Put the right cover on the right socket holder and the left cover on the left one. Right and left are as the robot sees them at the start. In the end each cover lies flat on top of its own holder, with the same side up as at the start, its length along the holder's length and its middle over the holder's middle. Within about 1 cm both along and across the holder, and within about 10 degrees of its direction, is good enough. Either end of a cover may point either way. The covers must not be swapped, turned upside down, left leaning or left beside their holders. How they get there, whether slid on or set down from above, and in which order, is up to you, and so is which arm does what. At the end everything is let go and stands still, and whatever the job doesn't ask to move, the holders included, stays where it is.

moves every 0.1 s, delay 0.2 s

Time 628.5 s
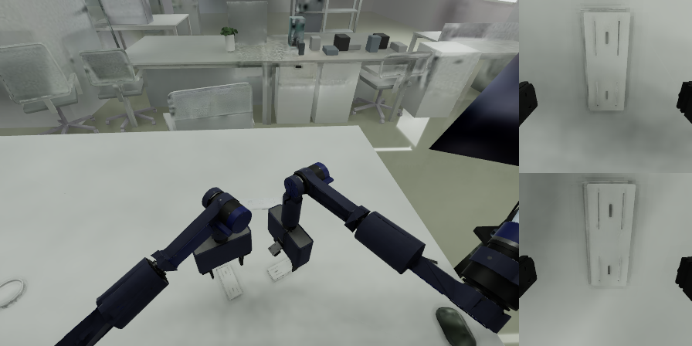C540 R517670351500600499451501587082e577589289 L474668342500600501589500545081e425615272 E500540

hold
hold
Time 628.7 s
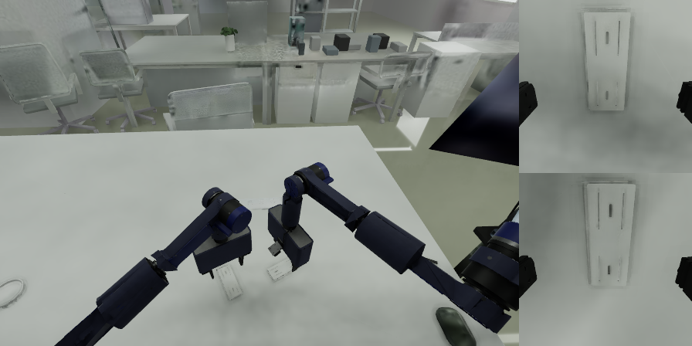C540 R517670351500600499451501587082e577589289 L474668342500600501589500545081e425615272 E500540

hold
hold
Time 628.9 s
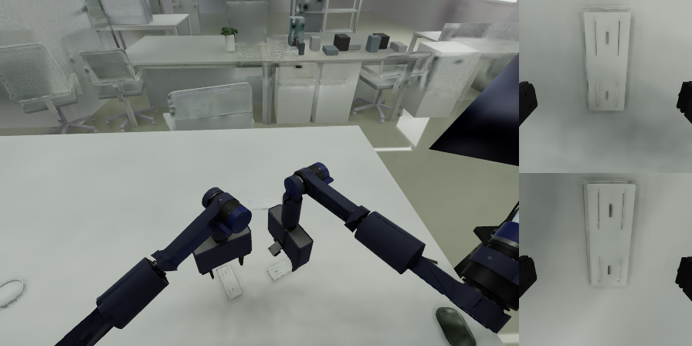C540 R517670351500600499451501587082e577589289 L474668342500600501589500545081e425615272 E500540

hold
hold
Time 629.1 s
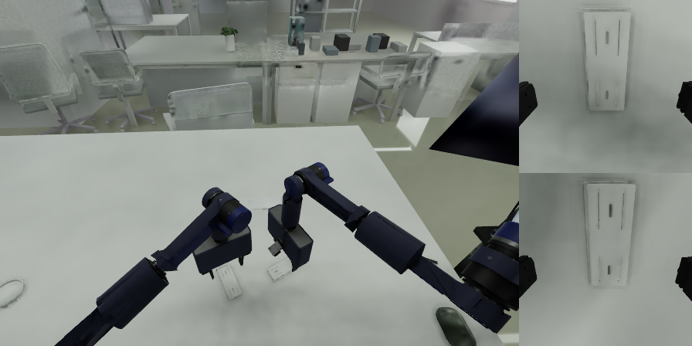C540 R517670351500600499451501587082e577589289 L474668342500600501589500545081e425615272 E500540

hold
hold
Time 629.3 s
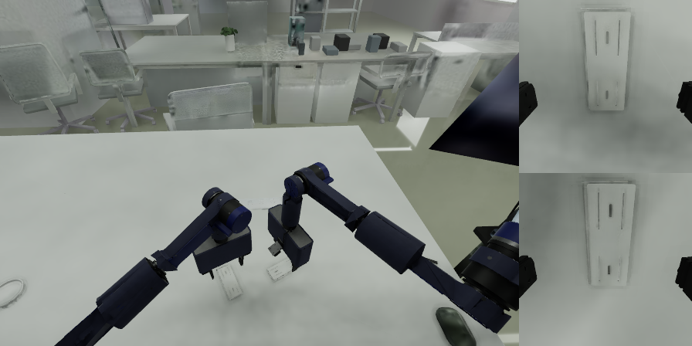C540 R517670351500600499451501587082e577589289 L474668342500600501589500545081e425615272 E500540

hold
hold
